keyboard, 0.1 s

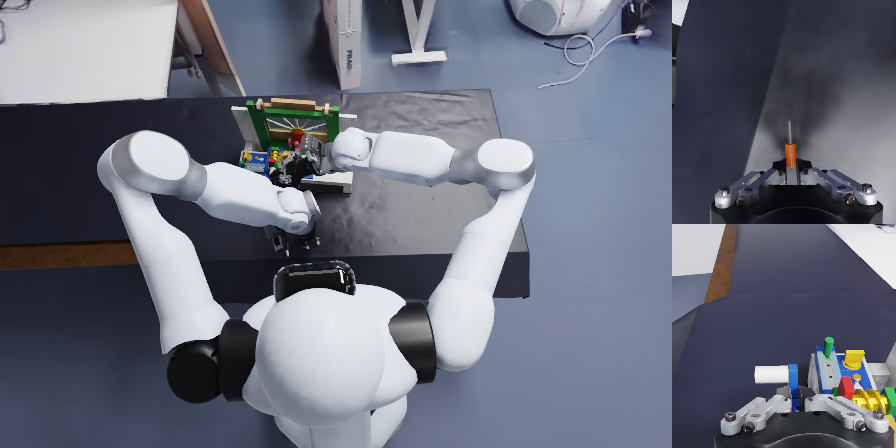R -203 1023 505, -79 61 6, 7 -1 100, 8. L -75 1153 356, 13 99 5, -33 0 94, 10. Camera 1167, -1 94 34, 100 1 0

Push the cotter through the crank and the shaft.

R> x8 L> r7 s1 x10
